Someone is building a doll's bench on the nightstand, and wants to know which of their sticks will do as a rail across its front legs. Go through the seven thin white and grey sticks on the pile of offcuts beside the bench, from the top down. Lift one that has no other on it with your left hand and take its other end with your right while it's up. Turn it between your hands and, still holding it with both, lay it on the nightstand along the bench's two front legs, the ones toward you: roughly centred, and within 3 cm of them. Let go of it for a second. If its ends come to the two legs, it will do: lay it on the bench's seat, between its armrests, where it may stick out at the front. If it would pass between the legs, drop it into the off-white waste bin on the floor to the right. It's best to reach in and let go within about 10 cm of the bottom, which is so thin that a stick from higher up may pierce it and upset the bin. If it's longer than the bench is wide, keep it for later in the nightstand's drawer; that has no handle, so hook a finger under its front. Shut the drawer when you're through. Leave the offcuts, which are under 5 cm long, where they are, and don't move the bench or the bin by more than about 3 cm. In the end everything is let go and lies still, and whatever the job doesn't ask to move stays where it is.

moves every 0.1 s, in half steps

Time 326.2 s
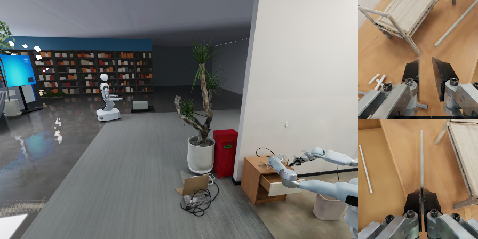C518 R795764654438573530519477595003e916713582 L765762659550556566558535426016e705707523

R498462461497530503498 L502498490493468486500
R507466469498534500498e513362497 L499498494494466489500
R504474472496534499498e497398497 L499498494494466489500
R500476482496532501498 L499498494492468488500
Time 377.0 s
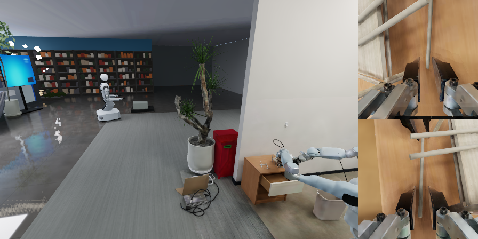C518 R795773664436574523501471596016e903689586 L774773664523583551498553415015e721704543

R500514498 L484430468498498498500
R498514498 L453436490501496496500
R501510496 L432464512501496496500
R501510496500500500484 L413496522497492497500
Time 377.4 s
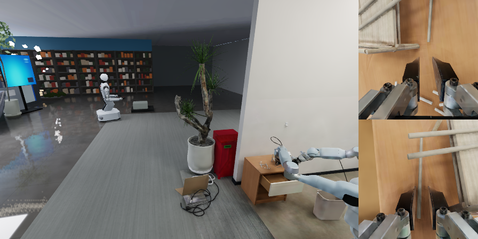C518 R795774665436573524502471596013e903689586 L764765662523584550501551414016e717701539

R501510496500500500484 L412498530498490498500
R501508494498500500492 L439498526500494498500
R503506495 L468498517
R506494473 L483500513500498498500
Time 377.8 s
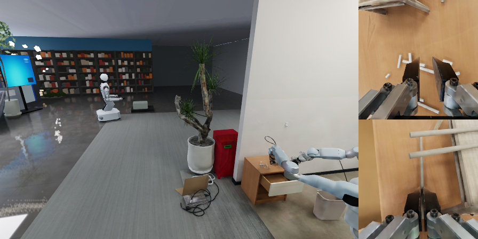C518 R795774664436573524502471596003e904689586 L752765666522584550504551414016e717701540

R509482449 L483502511e507512506
R505468442498506500498 L482502508498498498500
R499458447498512502498 L483502511
R495448456497522505498e545488481 L483500513
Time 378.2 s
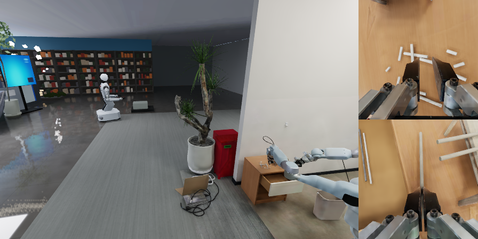C518 R798769654438574528511473596003e912685583 L748766668522584550504550413016e718702541

R496444462494530507498e541490482 L483500511500496500500
R496446464492532507498 L486500509
R499450469493534505498 L487500512
R507460475494534507498 L483500511
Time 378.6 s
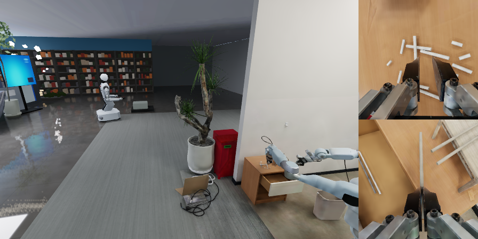C518 R799760649444573539537479591003e919684580 L745766669522584550505550413016e719702542

R513468480494532507498e513476488 L483502511500498498500
R517484487493534505498e502468492 L484502509
R519484496495534503498 L486502509
R513488499493534505498 L488500510498498498500
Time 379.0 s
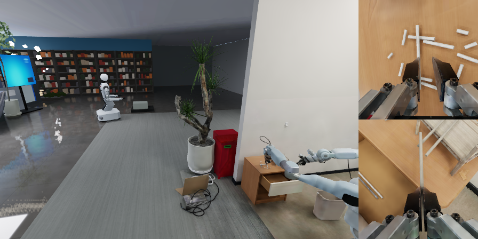C518 R803757647453574549560486579003e919681579 L742767670521584549506549413016e721702543

R505488505493534505498e477474503 L490502510
R494492511495534505498e459468509 L490500510
R492492519495536503498 L488500508
R488496526493536505498 L490500508
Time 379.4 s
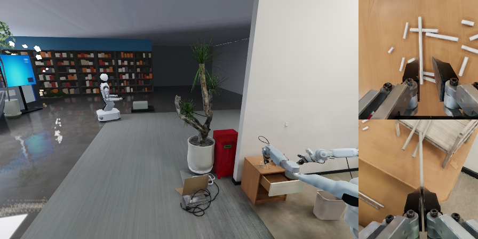C518 R802757649465576555579493561003e912677581 L739767672521585549506549413016e722702545

R481492533495536505498 L490500508
R480494537495536505498e435494517 L492500508500498498500
R476494536493534505498e433496516 L492502508
R482498543495532503498 L496502507
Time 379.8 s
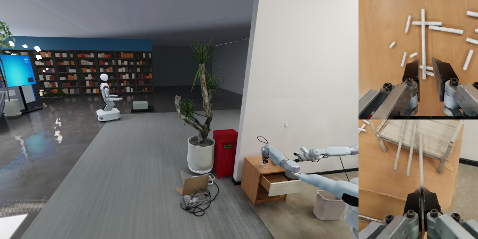C518 R798757655477578558592498539003e900677584 L737767673521585549507549413016e724702546

R480500545495530505498 L497500505
R486506538497518503498 L497500505
R492508535500508502498 L497500505
R498510526e494530509 L497500505500498498500
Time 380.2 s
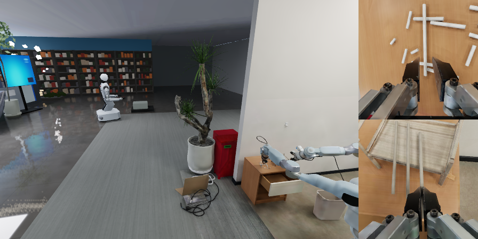C518 R796758662482579559596500529003e892680586 L735768673521585549507549413016e724702546

R498508518e496530507 L497500505
R496504507 L501500504
R501498506 L503498503
L505498503
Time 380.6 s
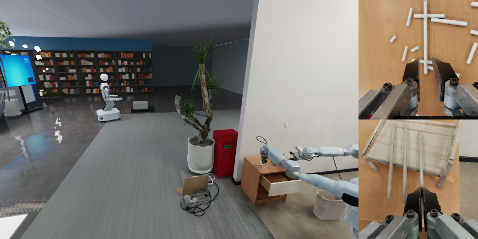C518 R795759664482579559596501528003e892683587 L735768673521585549508548413016e725702547

L505498503
L505498503
hold
hold
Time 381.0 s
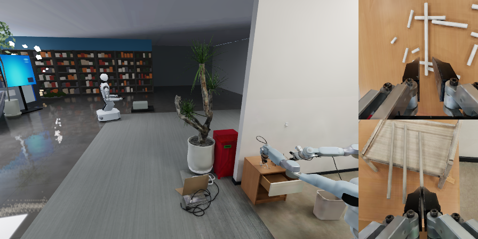C518 R795759664482579559596501528003e892683587 L735767674521584549508549413016e725702547

hold
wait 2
R496498507 L500516508500500500495
R495498515 L501534516500500500495
R497500514 L501536515
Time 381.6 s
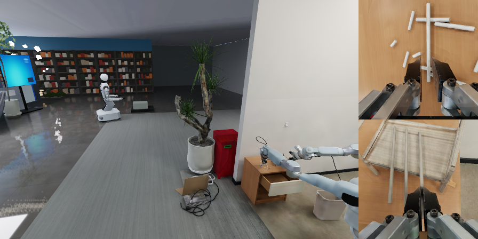C518 R795759666482579559596501528003e891683587 L736771676522584549508549413012e728704549

R500502510 L494528509
R499502504500500500517 L493514505
R500500502500500500517 L494508501
R500500500500500500513 L496504499
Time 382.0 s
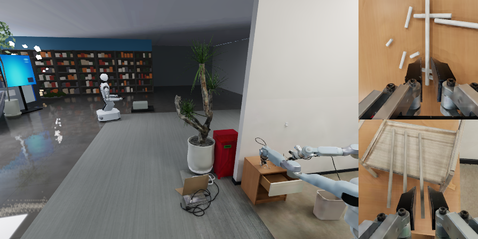C518 R795759667482579559596501528017e890684587 L736774677522584549509549413012e730705551

hold
hold
hold
hold
R499476484502494500500 L498502500500500500489
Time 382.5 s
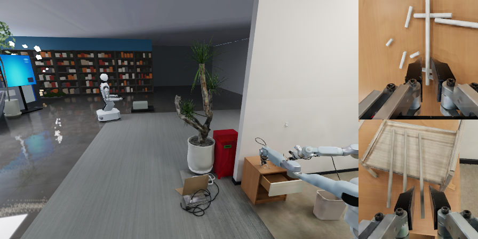C518 R795758666482579559596501529019e891683587 L736774677522584549509549413008e730705551

R499450469504490499500 L498502500500500500489
R499440467504490499500 L498500500500500500495
R485464466508478500500e532490493
R478486469513466499500e538500494
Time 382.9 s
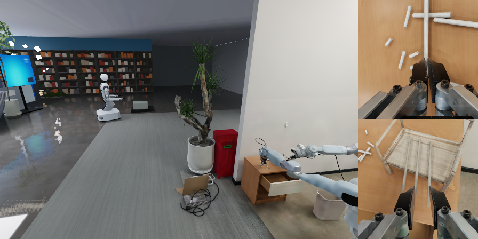C518 R793749660474575561591498541019e896679586 L736774677522584549508549413003e730705550

R475502464513464497500 L500476500
R475506464513464497500 L500452500
R475506466513464497500 L503450484506496501498
R478506469513464497500 L509466467510492500498
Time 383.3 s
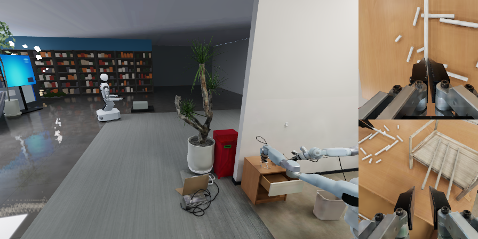C518 R787750654459569560577491563019e902679585 L734768675519583552512551415003e725703546

R478506471513464497500e519480490 L519484451510496502498
R481506473513466497500e512474490 L535486450510498502498
R482504480513466497500 L535486452510498502498
R481506484513466497500 L531486453510496502498
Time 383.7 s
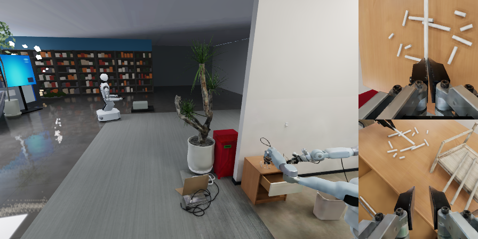C518 R781751649445565553557482580019e905677583 L736765666514580559515557419003e711704532

R482506488513466497500 L531486453510496502498e461518444
R482506488513466497500 L533488454510496502498e466520448
R486504497515468497500 L535488461510496500498
R485504501515466497500 L536490465510496500498
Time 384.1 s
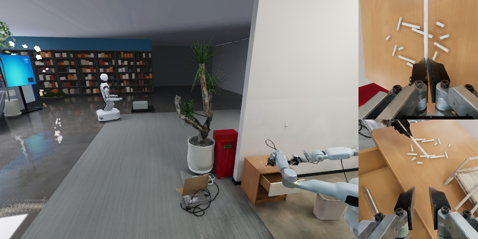C518 R776752646433561543533472590019e906676583 L740763658510576565519563424003e705706523

R487506503513466497500 L535492469510496500498
R486506507513468499500 L537494471508496502498
R486506509515468499500 L536494475508496502498
R487510512515466497500 L535494479508496502498
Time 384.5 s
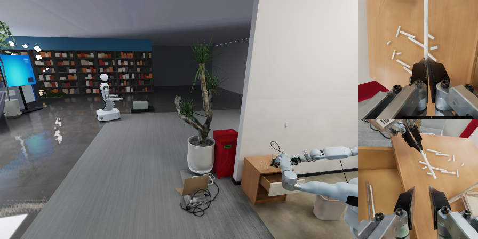C518 R772753645424558531508462592019e904677583 L746762653506571570521567429003e702708518

R487512514513466497500 L531498482506496501498
R486508515513468497500 L532498486
R495506515509484498500 L518498492
R497504514506488499500e490516506 L513496495504498499498
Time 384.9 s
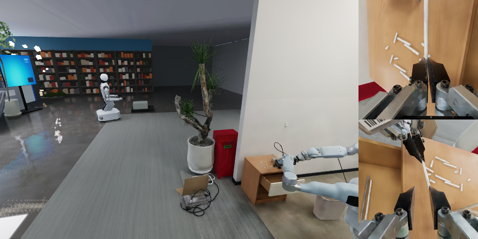C518 R770754647421557520490455589019e899678585 L750762650504570572522569431003e702709517

R493506505506482499500e488520508 L513496495504496499498
R490504508506484499500 L518500492502498500498
R490502508506484499500 L518496494
R492502508508482500500 L520496494504500501498
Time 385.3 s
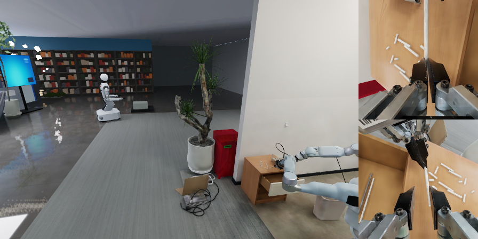C518 R768755647419557511477451584019e896681586 L753761649502568573523571433003e702709517

R495504511506488499500 L518498494
R498504510504492499500 L518500494502500500498
R499502504502494498500 L509498498
L506496499
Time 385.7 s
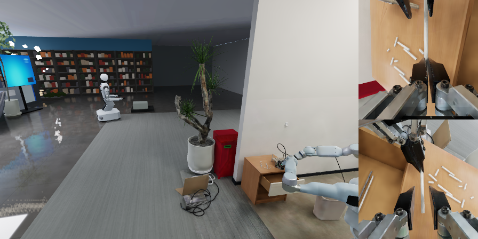C518 R767755648419558508472449581019e893682587 L755762648502567574523572434003e702710517

L504496499
L504496501
L502496500
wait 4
R496516509
R492534517
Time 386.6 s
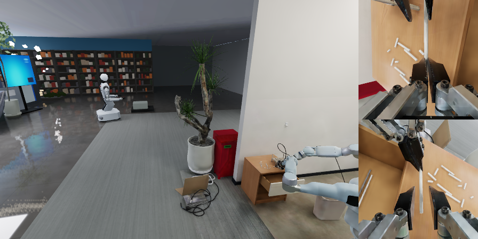C518 R767756649418557508472449581019e892683587 L755761648502567574523572434003e702710517

R494536517
R497528516
R497512512e499522504
R499506506e505518503
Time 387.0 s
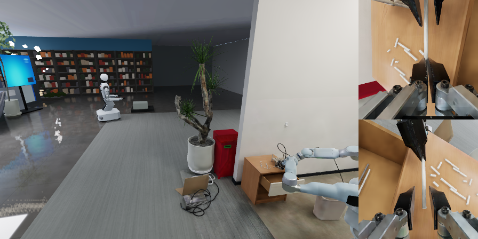C518 R766763651419558508471449581019e889688588 L755761648502567574523572434003e702710517

R498498502499502504481
R502496502500502502481
R502498500500502500490
hold
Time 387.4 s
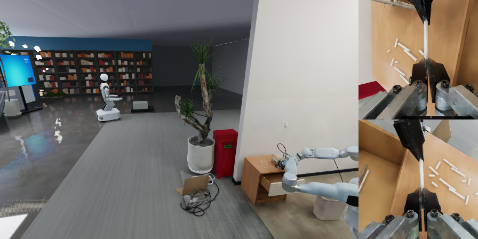C518 R766762652418557509473449581003e890689588 L755761648502567574523572434003e702710517

hold
hold
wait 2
R511504498495504503498 L510502502498502502498
R521506498492508507498 L520506502493506505498
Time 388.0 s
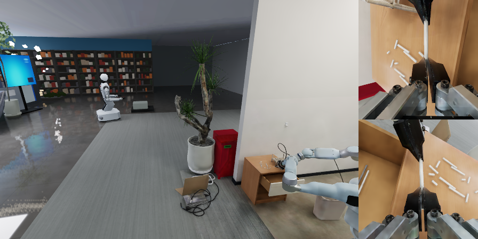C518 R767762652418556509475450583003e893689588 L757761648502568573521571433003e703709519

R531512497488510510498 L530508504490512508498
R536514496488512510498 L534510503488514510498
R548518494483518513498 L546514506483518513498
R557522492478522516498 L556516506478522516498
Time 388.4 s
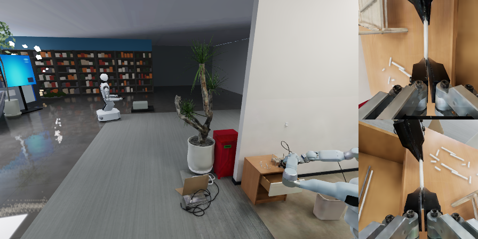C518 R776765651415551513488457590003e903693587 L766763649505576565507565424003e707705527

R563524493476524517498 L561518509478522518498
R561522495478524518498 L561518511478522518498
R550522517483518513498e546542485 L550518531483518513498
R537520539488512510498e518542494 L536518551488512508498
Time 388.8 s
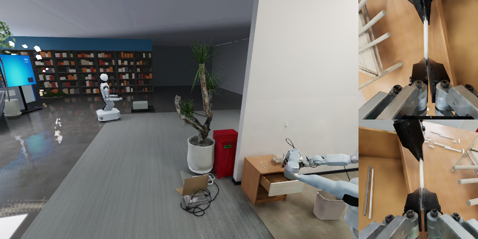C518 R788770653413544519506470595003e914699584 L778767653506585553489553416003e718699540

R519512533492506507498 L518512541495506505498
R509508535 L508508539
R502506537 L501508543
R502506539 L501510543
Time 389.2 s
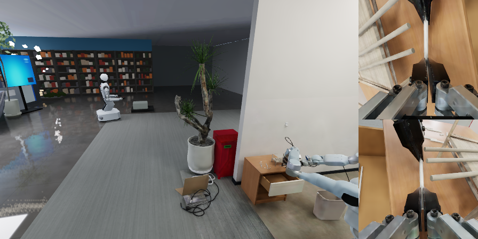C518 R791772661412543520508472596003e912703584 L780768661505586552487552415003e725699547

R500508527 L499510531
R499512516 L496516520
R496516507 L495522511
R497516503 L496520507
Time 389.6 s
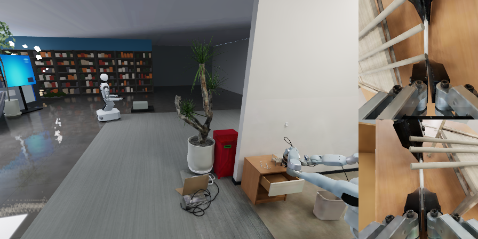C518 R791773665412543520508472596003e909704585 L781770665506585552487552416003e728700549

R498508500501500488498 L497518503498500489498
R498504498501500478498 L496518501499500477498
R497504495500498473498e487468505 L494520499498498471498
R497504495500498473498e483472504 L494520499500498473498
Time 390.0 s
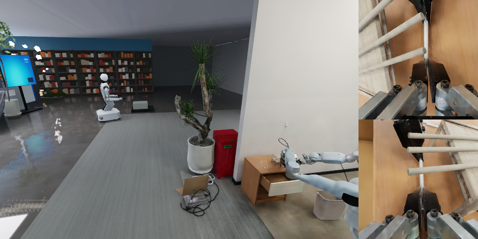C518 R792774665420556521504471596003e907700586 L781772665519584552495553416003e725705546

R497502495499500477498 L496518499498498479498
R497502493499500484498 L497516497499498484498
R497504493500498492498 L497512497500500492498
R497504495 L497510497
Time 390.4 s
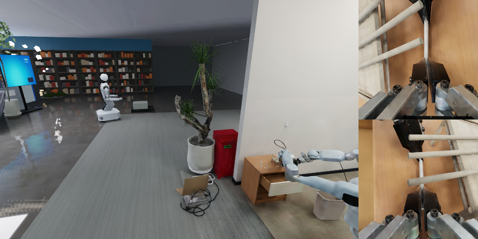C518 R792774665426563521502471596003e905696587 L781773665526581552500554416003e722708544

R497504495 L496510499
R497504495 L496510499
R497504495 L496508499
R497502495 L496508499
R497502495 L496508499
R499502496 L497508497
R499500496 L497504497498498500514
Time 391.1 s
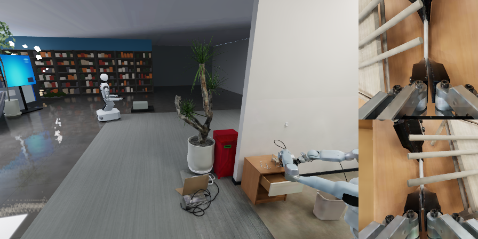C518 R792774665426564521501471596003e904696587 L780774665526581552500554416004e722709544

R499498496 L498500500498498500514
R498498498500500500515 L498496500500500500511
R502498502500502500515 L500494498
R501494504500502500511 L501498496
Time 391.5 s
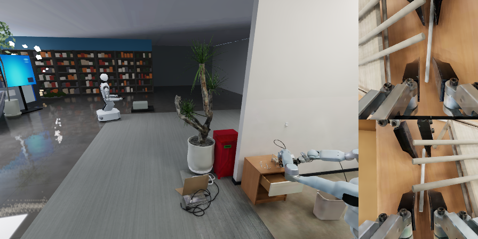C518 R791774664425563520501471596014e904695587 L780773665526581552501553415016e722708544

R503494503 L502498498
R503496503
R505496507
R506496510
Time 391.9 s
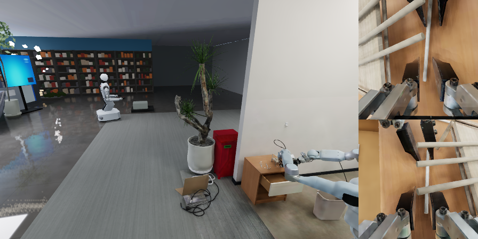C518 R791774663425564519500472596016e904695587 L780773665526581552501553415016e722708544

R506496510
R506496510
R506496510
R506496510
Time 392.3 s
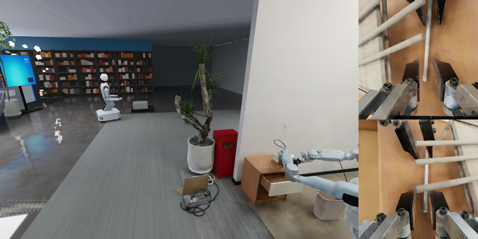C518 R791774664426564519501471596016e904695587 L780773665526582552501553415016e722708544

R503496507
R501496504
R501498504
hold
hold
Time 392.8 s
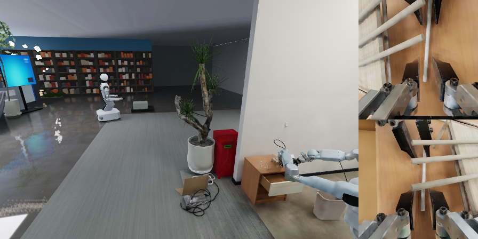C518 R791773664426564520501471596016e904695587 L780773665526582552501553415016e721708543

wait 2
R500508502 L493462474498498498500
R500514502 L487424448499496496500
R498514500 L480434442502490490500
R499510496 L483472435501484484500
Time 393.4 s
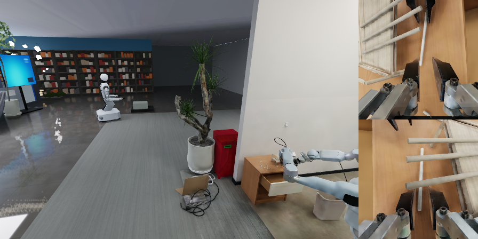C518 R791774665425563521502471596016e904696587 L776762656527580553509553415016e714705536

R499510494500498498484 L481504426498482479500
R499510494500498498484 L480508422497482477500
R499508494498498500492 L485506439498484483500
R497506495 L491504455499488487500
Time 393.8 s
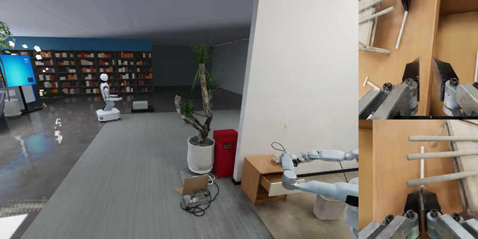C518 R791774665425563520501471596003e905695586 L772763643531577555527549417016e704710522

R502496472 L496502462498492489500
R507484450 L486506462498490489500
R527476442498500498498 L486504462501488488496
R544470450499500496498 L486506460498488489500
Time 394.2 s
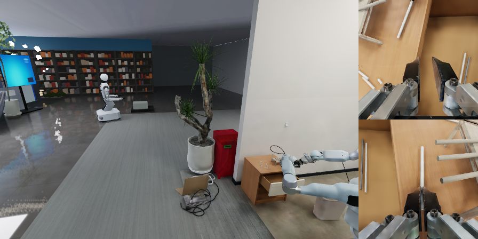C518 R795772657426565520501472596003e912692584 L770763635533575557537545419014e700712513

R576472461496500489498 L488506461498490489500
R597472470495500487498 L488504461501490488500
R608472476495502485498e577482457 L484508460499488487500
R608476474495502485498e575490455 L487508458498488489500
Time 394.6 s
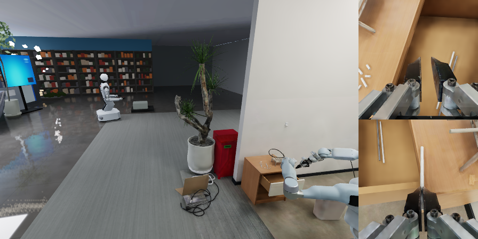C518 R816768650434573518499476597003e926686576 L767764628535572559547541422013e697714503

R601476469494502489498 L485506458498488489500
R603482467495502487498 L485504458498488489500
R605498461495504485498 L485506458498488489500
R603506459494504482498 L487506458499488487500e489484446
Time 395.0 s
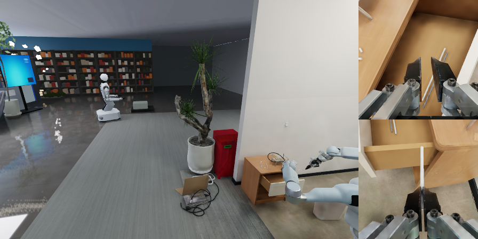C518 R838767643443581516499480598003e939684567 L765764620536570562558535426013e695713492

R599520452494502482498 L485508458499488487500e490480445
R595526451493502484498e551512454 L483508457498488489500
R590538444491502484498e549520455 L487506458498488489500
R583540447493502484498 L487508458498488489500
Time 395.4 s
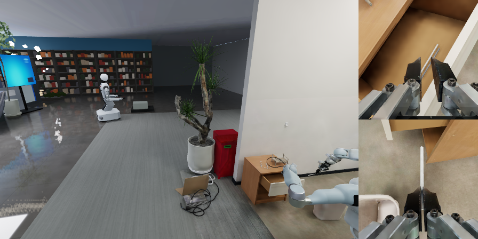C518 R858774633455588513499485599003e949685557 L761765612537567564567529432013e693710481

R582544442493502484498 L486510460498488489500
R586544443493504484498 L486512462498488489500
R586546443491504484498 L488512463498488489495
R586546443491502484498 L486514460498488489495
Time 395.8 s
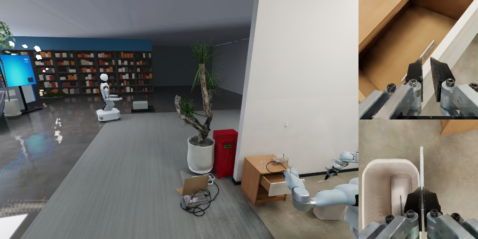C518 R876784621467594509499491600003e956688549 L759766605537564568575522438009e693707472

R586546445493502484498 L489524465496488489500
R586546445493504484498 L490532469496488489500
R581550446491504484498 L491534474496490489500
R577556449493504484498 L489536473496488489500
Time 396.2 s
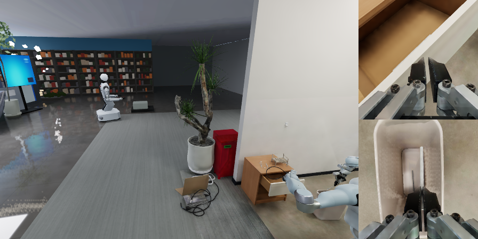C518 R894795611479598505501495600003e961691541 L757770600537562570582515444006e694704466

R560574460495502487498 L492538480498488489500
R544592467494502489498 L496542483498490491500
R525606481494502490498 L497544487496492491500
R510614492495502493498 L496546489498492491500
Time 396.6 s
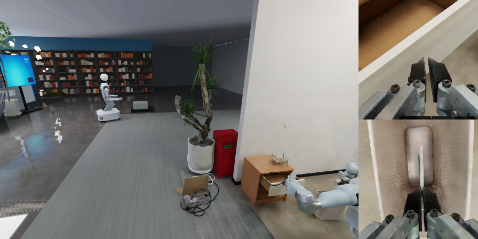C518 R901814606486599503502497600003e959694544 L756777598537559572586508449006e694703464

R503616497495500495498e466530560 L493544494497492493500
R505618495495500495498e465542558 L495544493495492493500
R502616500 L497536497497492495500
R500614500 L497536495499494496500
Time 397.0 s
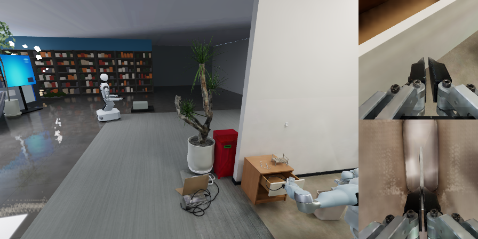C518 R900837606488599501502499600003e952701556 L756784597536558573589504454006e694705466

R504604499 L498532498499496496500
R504594501 L495534497497494497500
R503578503 L497526497499496496500
R503566503 L499522496498496498500
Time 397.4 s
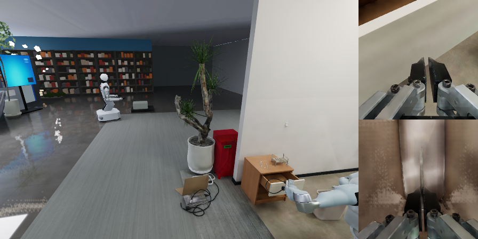C518 R900855606488599501502500600003e945709563 L756789597535557574590501456006e694706467

R503550505 L497522497498496498500
R503538505e489532504 L498518498
R503518507e498522498 L497516495
R501504504 L498508498
